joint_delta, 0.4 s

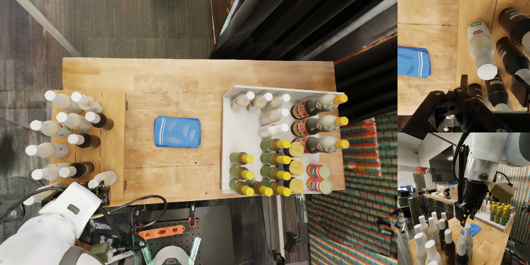R joints 34 -34 0 -146 -9 124 34, 367 209 295, 24 0 -97, -5 100 -1, 52. Camera 452 7 912, 8 -14 -99, -2 -99 14

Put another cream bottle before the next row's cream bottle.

R492521503435492596512499
